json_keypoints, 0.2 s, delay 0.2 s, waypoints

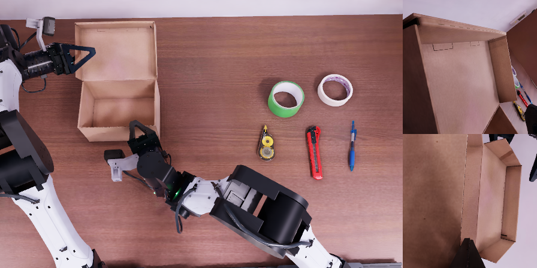R 362 181 108, 88 45 -16, 15 6 99, 0. L 541 300 162, 47 -85 -24, -54 -49 69, 93. Camera 31 27 897, 36 -1 -93, -2 -100 0
{"right": {"points": [256.5, 126.5, 127.4, 360.3, 180.0, 97.8, 363.3, 181.2, 117.5]}, "left": {"points": [484.7, 401.7, 190.6, 510.4, 272.1, 200.5, 570.7, 327.0, 122.8]}}

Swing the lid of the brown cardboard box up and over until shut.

{"right": {"points": [256.9, 123.9, 119.4, 361.4, 174.4, 87.6, 364.8, 176.0, 107.3]}, "left": {"points": [445.3, 391.4, 235.9, 455.5, 260.2, 218.7, 545.2, 320.7, 184.5]}}
